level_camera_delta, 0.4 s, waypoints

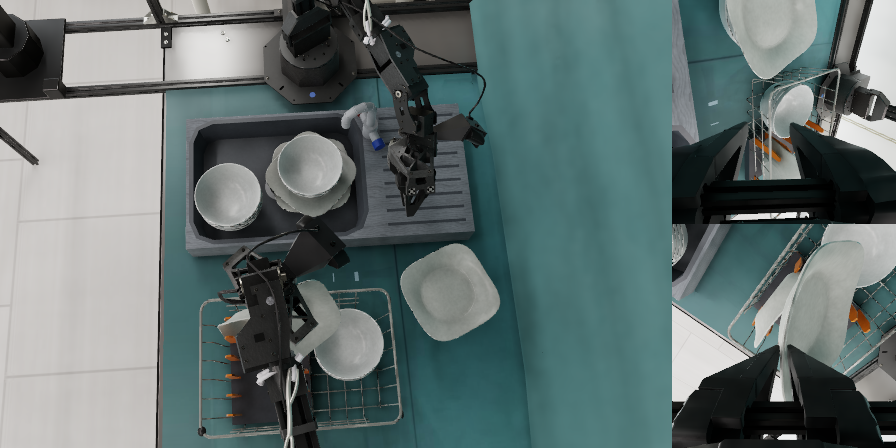R -95 961 163, -3 100 6, 69 7 -72, 3. L 129 1045 346, 7 73 -68, 11 -68 -72, 33. Camera 1275, 0 96 29, 100 0 0

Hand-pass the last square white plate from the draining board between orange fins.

R467508463544564523497 L519547487512467500501
